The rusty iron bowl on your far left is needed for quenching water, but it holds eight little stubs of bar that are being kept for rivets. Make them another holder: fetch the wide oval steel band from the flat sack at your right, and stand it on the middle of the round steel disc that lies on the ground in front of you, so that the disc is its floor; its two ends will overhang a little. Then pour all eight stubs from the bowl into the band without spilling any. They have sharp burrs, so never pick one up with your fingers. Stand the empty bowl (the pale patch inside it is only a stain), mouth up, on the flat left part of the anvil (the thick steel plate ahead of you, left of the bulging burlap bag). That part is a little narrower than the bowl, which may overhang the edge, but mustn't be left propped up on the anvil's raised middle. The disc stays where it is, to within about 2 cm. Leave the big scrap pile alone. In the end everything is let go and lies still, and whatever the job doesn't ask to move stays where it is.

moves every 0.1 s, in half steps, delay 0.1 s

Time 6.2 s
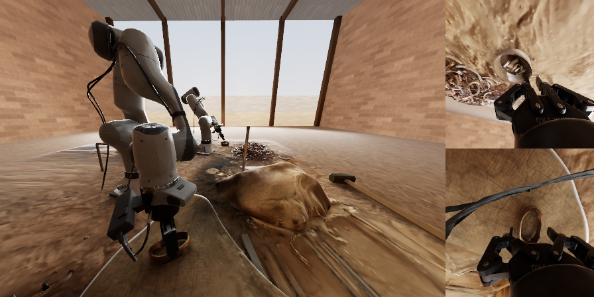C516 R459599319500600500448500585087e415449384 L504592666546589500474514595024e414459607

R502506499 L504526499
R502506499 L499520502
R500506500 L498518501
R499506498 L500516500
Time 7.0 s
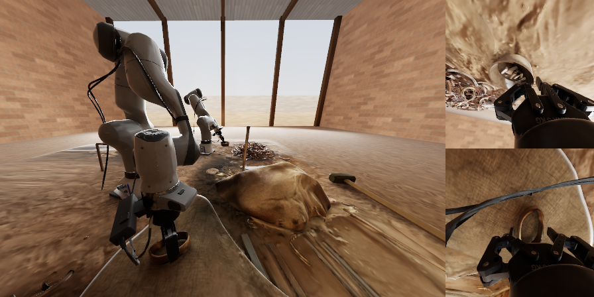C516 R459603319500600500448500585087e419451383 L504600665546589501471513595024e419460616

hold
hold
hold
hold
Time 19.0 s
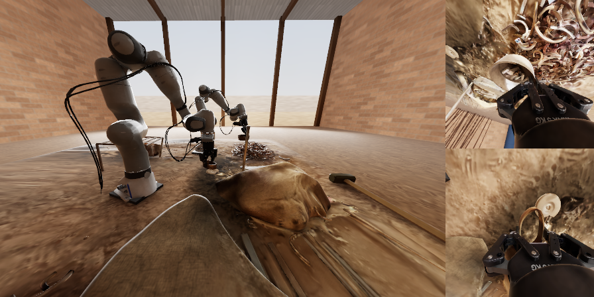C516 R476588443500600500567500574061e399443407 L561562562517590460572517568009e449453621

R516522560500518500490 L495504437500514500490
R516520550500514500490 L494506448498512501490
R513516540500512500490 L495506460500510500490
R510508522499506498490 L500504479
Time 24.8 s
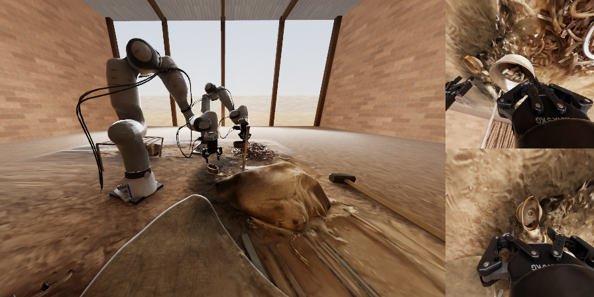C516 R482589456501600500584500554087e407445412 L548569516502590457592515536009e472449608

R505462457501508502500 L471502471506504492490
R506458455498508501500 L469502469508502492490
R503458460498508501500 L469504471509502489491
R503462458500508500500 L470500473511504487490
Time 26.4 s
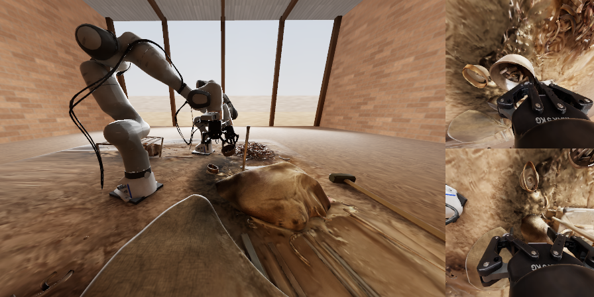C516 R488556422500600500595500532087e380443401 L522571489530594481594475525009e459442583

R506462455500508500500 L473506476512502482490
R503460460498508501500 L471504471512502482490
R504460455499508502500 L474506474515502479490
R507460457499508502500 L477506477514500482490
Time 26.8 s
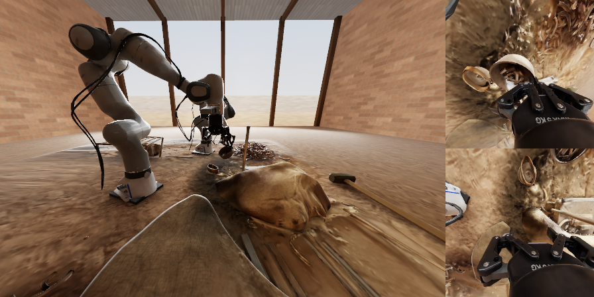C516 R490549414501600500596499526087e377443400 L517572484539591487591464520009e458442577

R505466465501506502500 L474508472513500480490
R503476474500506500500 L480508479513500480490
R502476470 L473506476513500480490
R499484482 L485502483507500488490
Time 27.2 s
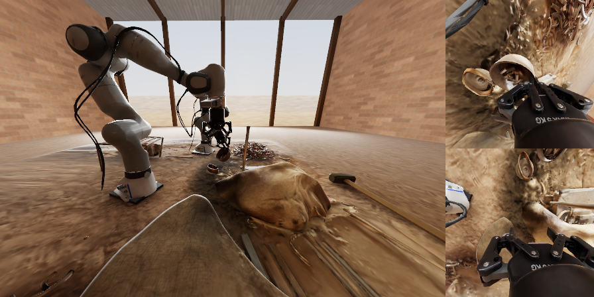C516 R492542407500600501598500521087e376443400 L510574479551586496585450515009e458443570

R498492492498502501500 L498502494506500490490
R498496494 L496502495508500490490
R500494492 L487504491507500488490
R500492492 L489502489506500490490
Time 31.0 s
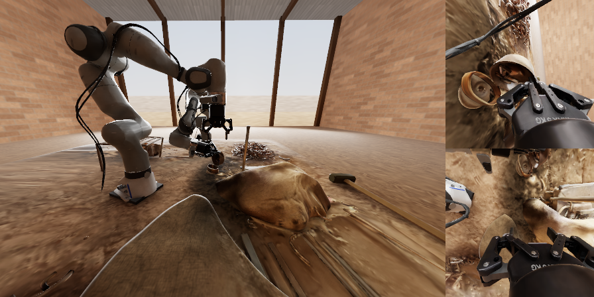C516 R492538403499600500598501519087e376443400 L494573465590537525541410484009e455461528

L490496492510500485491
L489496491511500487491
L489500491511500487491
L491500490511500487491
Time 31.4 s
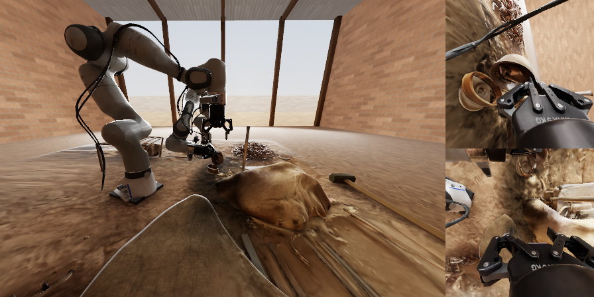C516 R492538403499600500598501519087e376443400 L491573464593526527532408477009e452467522

L489498491510500485491
L487498491510500485491
L485498490514500482491
L486500487516500481491
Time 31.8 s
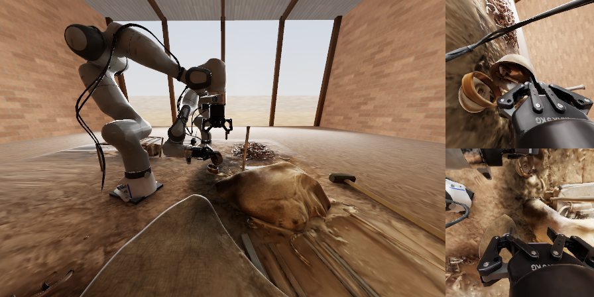C516 R492538403499600500598501519087e376443400 L489573462595515528523407471009e449474517

L484504488515500479491
L487502489512500482491
L490500492509500487491
L492500492509498489491
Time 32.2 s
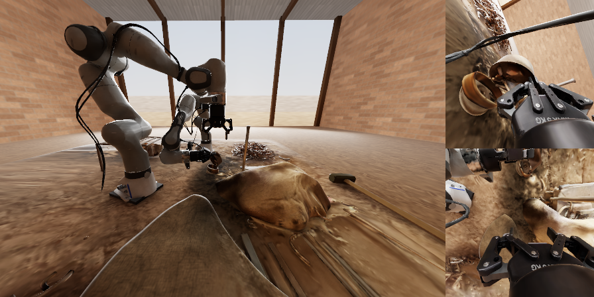C516 R492538403499600500598501519087e376443400 L486573460596501529512408463009e444483511

L492500492511498487491
L490504492511500487491
L490506494508502490491
L495498495506500492491
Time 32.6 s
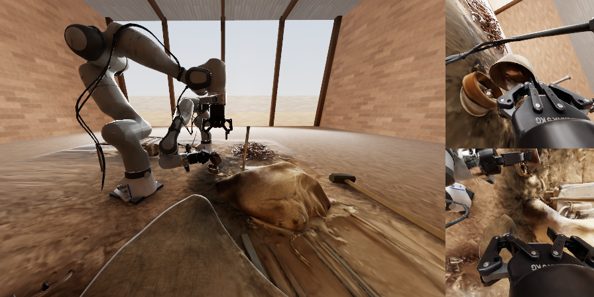C516 R492538403499600500598501519087e376443400 L484574458595492529505410457009e441488509

L499496496505500495491
hold
hold
hold
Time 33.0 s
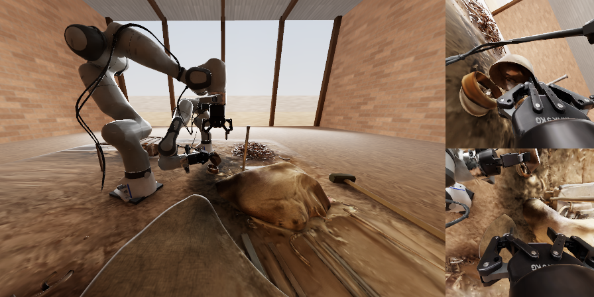C516 R492538403499600500598501519087e376443400 L483574458595490528504410456009e440490508

hold
hold
hold
hold
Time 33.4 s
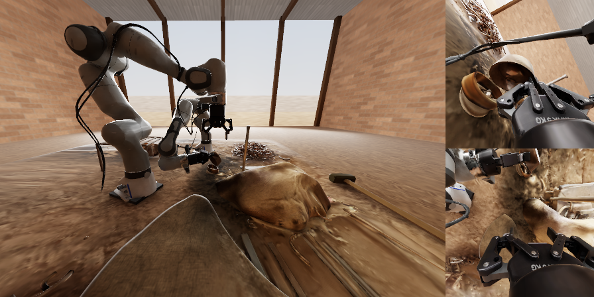C516 R492538403499600500598501519087e376443400 L483574458595489528503411455009e440490508

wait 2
L505494505497500503491
L510486508493500506491
L521472517490500515491
L529462523485498523491
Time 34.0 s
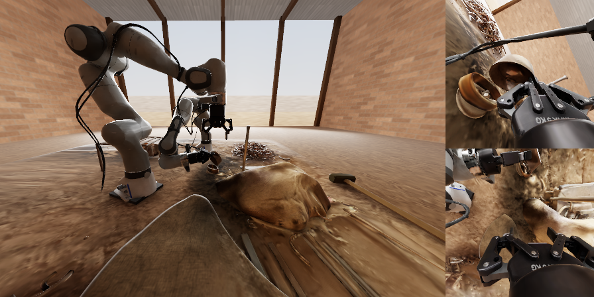C516 R492538403499600500598501519087e376443400 L484572458595490528504410457009e440488509

L541458528481500528491
L549460528479500529491
L557474526479500531491
L560484521479500531491
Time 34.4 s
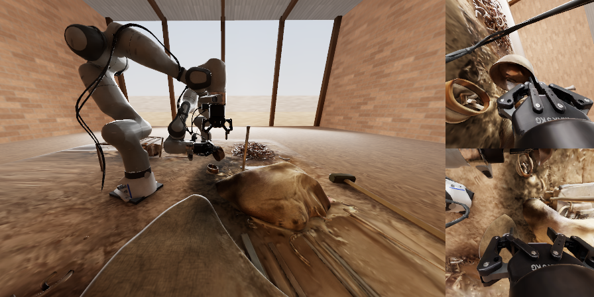C516 R492538403499600500598501519087e376443400 L493563463595514528523407470009e449468522

L562492514479502531491
L564496514481502528491
L563500510481500530491
L562502508479500531491
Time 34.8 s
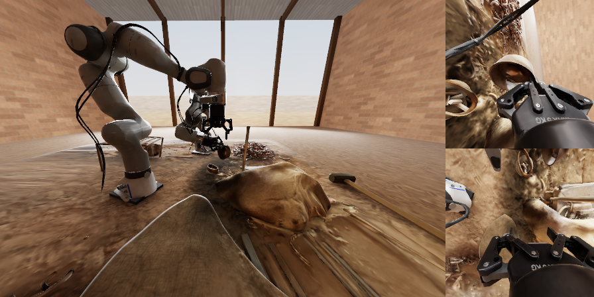C516 R492538403499600500598501519087e376443400 L507561466589538524542411483009e456455537

L562502506477500531491
L562502506479502531491
L561504502480500532491
L560506500478500533491
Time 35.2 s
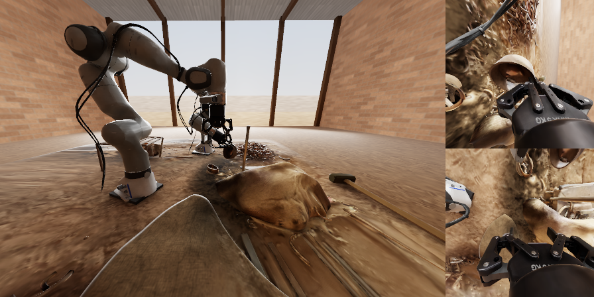C516 R492538403499600500598501519087e376443400 L520561467578559517561421496009e461449550

L558508499476500534491
L555510497476502532491
L554512491477500531491
L553512490477500531491
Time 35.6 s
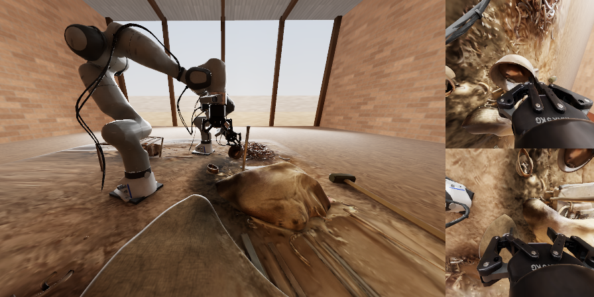C516 R492538403499600500598501519087e376443400 L532563467565576508576435506009e464446557

L550512486476500534491
L552512484476500534491
L549516480476500534491
L547516477476500532491
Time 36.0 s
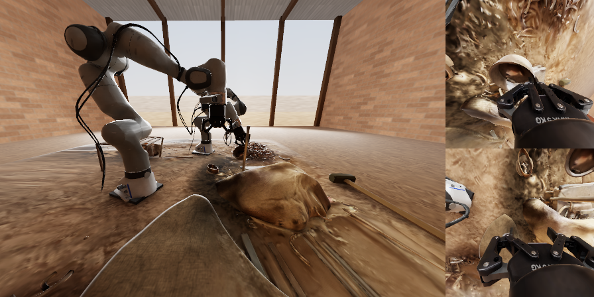C516 R492538403499600500598501519087e376443400 L544567466543590493590458515009e470447558

L547518475476500532491
L547516475476500532491
L543516469476500532491
L543516467476500532491
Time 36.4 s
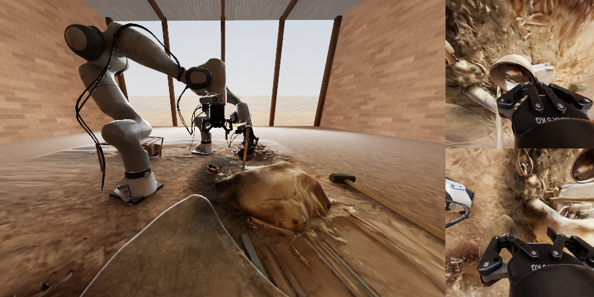C516 R492538403499600500598501519087e376443400 L553571463524595481596479519009e477450554

L546516464477500531491
L548516462477498529491
L545516461480498524491
L539514467484498519491
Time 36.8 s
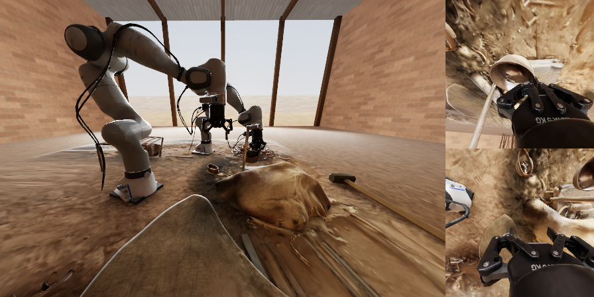C516 R492538403499600500598501519087e376443400 L562576457501594465598506520009e490457551

L531508471487498514491
L518498481492498508491
L515500486493498506491
L517500485493496506491
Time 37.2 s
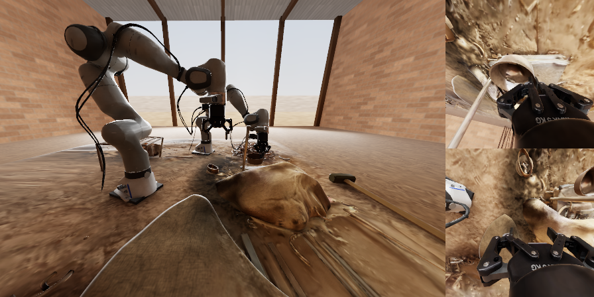C516 R492538403499600500598501519087e376443400 L567579453493591460597516519009e498462549

L522502482492496508491
L519502486494498508491e529518507
L515498486493498506491
L512496491497496503491
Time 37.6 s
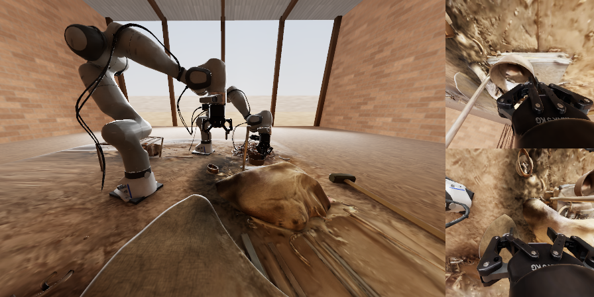C516 R492538403499600500598501519087e376443400 L570581450489589457596521518009e502465549

L510498491497496503491
L511498489495496505491
L516498489495496505491
L512496492
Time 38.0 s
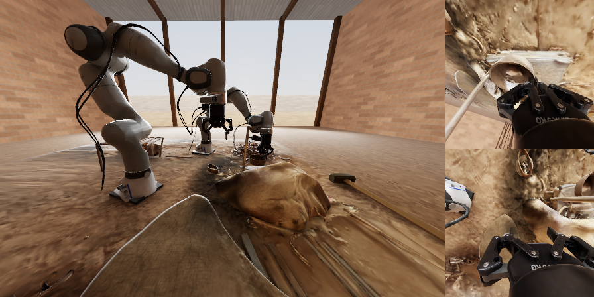C516 R492538403499600500598501519087e376443400 L571582449487589456596523518009e504467549

L507492494
L503492495
L503494497
L503496497
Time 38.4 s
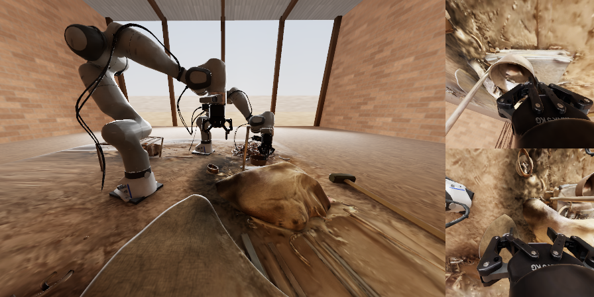C516 R492538403499600500598501519087e376443400 L572582449486588455595524518009e505468549

hold
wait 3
L499496504501496498491
L496494509505494495491
L489488520512488491491
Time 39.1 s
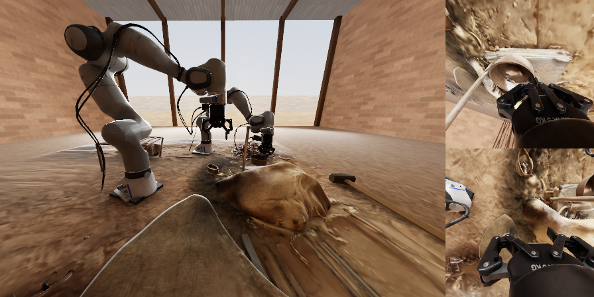C516 R492538403499600500598501519087e376443400 L572581449488588454595524520009e504467549

L485486527518482489491
L482478534521478486491
L481476538522474483491
L483474542524472483491
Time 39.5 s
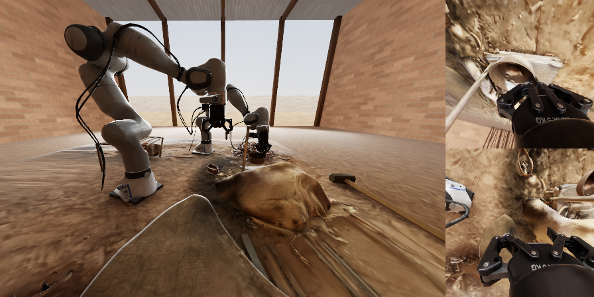C516 R492538403499600500598501519087e376443400 L569577454501593464592513536009e495461549

L480476541524474483491
L480474539526474482491
L480472539526472480491
L477470537524474481491
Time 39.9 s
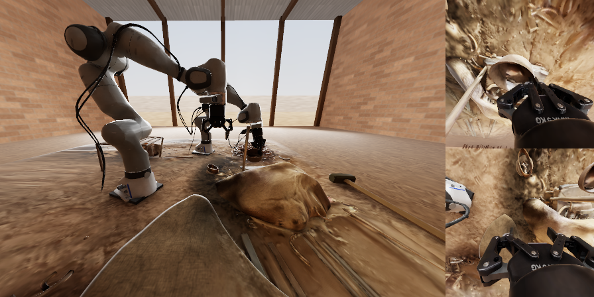C516 R492538403499600500598501519087e376443400 L565572462517597483584495554009e484454549

L479470537524474481491
L479472537524474481491
L478468533522474482491
L475470530513476480491
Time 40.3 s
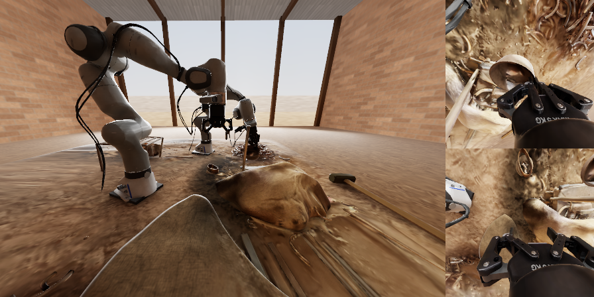C516 R492538403499600500598501519087e376443400 L559566469530595504570475567009e476451552

L477474529508480475491
L474482526498486471491
L471484523492488469491
L472484520485490467491
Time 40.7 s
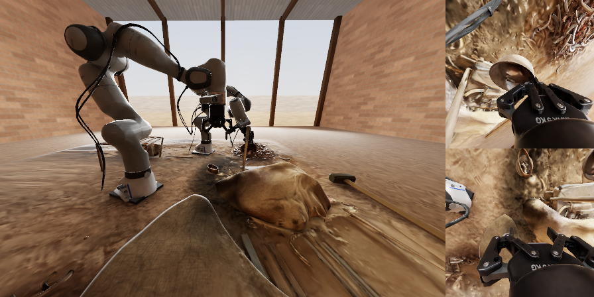C516 R492538403499600500598501519087e376443400 L554561474545588512554462575009e470448556

L471486523484492465491
L470490519484492463491
L470490519484492463491
L469488517484492465491
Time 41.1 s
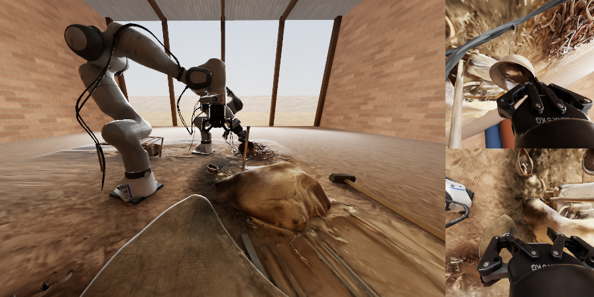C516 R492538403499600500598501519087e376443400 L547559478565576506538461584009e465445564

L470486519482492465491
L470486519484492465491
L469488517484492463491
L467490515484492465491
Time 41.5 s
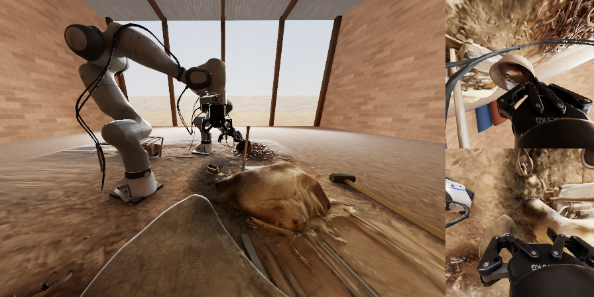C516 R492538403499600500598501519087e376443400 L541557482581558503522464591009e461444567

L468492513484492465491
L470494512493496473491
L471496506499502480491
L471498500508508492491
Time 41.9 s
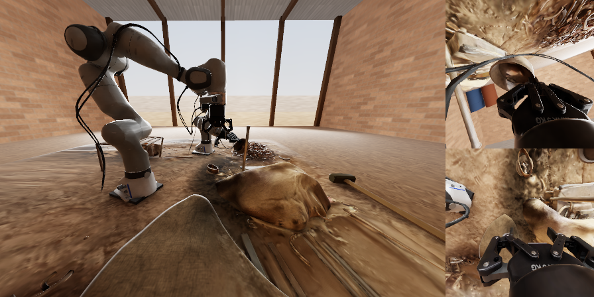C516 R492538403499600500598501519087e376443400 L534556484592540503511468594009e459444565

L474498497518514499491
L473502493525518508491
L473502493528520511491
L471506491530520512491
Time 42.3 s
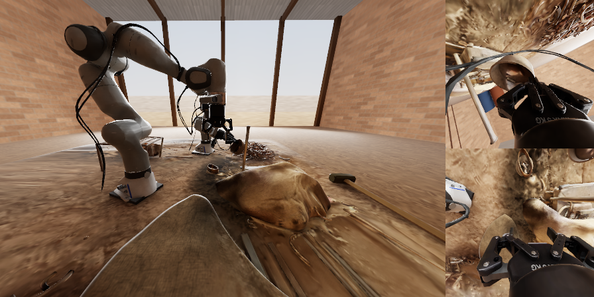C516 R492538403499600500598501519087e376443400 L528557483591541499522456587009e458444566

L470508490530518512491
L469512486531518514491
L471514485531520514491
L473516485531520514491
